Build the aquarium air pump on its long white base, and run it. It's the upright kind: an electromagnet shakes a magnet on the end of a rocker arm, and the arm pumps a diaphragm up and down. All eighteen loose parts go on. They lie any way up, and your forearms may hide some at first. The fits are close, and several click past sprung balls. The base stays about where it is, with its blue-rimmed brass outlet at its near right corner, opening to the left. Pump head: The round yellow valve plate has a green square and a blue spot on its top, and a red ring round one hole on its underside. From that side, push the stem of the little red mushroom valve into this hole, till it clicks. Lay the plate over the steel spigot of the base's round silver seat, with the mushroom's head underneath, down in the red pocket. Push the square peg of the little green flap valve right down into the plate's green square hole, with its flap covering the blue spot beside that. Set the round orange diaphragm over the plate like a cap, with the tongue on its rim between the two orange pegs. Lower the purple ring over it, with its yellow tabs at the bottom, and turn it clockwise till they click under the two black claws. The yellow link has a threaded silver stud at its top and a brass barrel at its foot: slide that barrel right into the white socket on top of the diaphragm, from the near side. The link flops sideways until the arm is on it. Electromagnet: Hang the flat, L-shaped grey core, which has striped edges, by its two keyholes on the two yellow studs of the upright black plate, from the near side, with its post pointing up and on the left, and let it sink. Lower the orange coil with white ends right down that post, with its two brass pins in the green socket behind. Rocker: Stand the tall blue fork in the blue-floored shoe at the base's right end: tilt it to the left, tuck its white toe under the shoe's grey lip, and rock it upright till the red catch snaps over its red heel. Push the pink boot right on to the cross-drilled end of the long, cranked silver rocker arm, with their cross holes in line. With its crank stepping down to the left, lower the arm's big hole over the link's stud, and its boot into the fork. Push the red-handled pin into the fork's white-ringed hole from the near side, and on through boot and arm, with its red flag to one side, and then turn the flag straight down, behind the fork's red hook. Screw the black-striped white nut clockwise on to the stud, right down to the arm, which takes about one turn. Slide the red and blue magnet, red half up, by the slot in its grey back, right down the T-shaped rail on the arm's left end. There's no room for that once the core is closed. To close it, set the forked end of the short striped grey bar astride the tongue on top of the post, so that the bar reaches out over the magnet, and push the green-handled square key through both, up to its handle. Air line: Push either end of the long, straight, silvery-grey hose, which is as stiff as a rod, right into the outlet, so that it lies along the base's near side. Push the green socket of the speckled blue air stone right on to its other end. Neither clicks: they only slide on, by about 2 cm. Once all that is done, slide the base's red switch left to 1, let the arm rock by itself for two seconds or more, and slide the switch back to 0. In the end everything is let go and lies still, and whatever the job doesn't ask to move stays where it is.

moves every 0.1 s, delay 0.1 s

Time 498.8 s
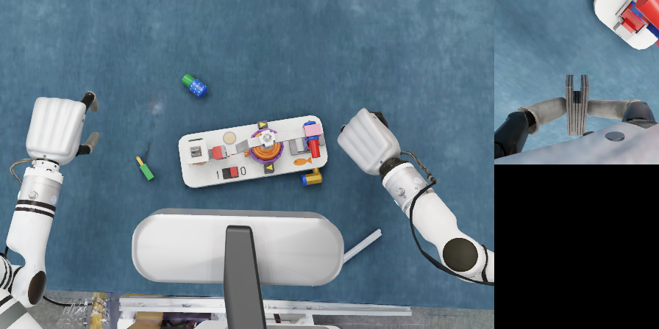C581 R556743296518597518428501570017e620662228 L431725303542586530505465593037e411644247

R496498479501496500490
R491498480501496500490
R488498476501496499490
R482499468500495500490
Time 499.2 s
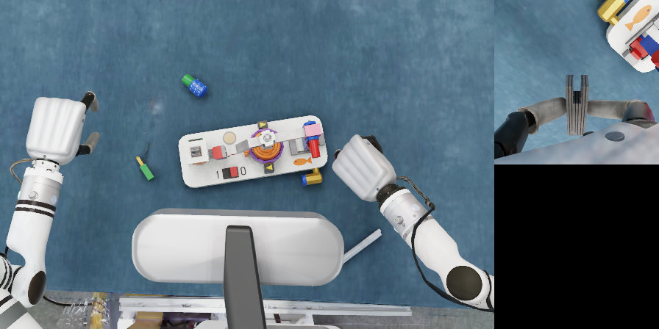C581 R553743285518596520424501565017e622664223 L431725303542586530505465593037e411644247

R489499481500497501490
R488503482501497501490
R484506478501496500490
R477508470500495501490
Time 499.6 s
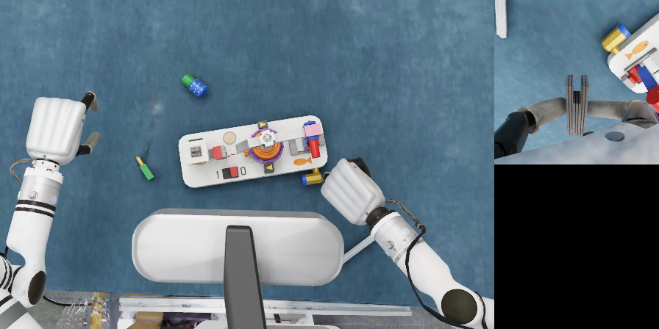C581 R547744275517596521420501560017e622668220 L431725303542586530505465593037e411644247

R486503483501497501490
R488511487500498501490
R487520486501497500490
R484526480500497500490
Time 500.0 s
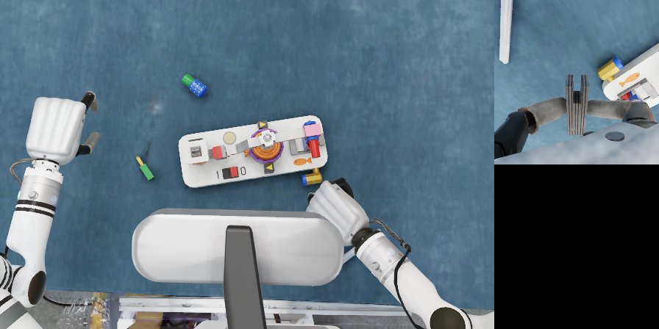C581 R541748267515597521417500556017e620675217 L431725303542586530505465593037e411644247

R489515489
R491517492501499500490
R491524492502498500490e492523483
R489529487
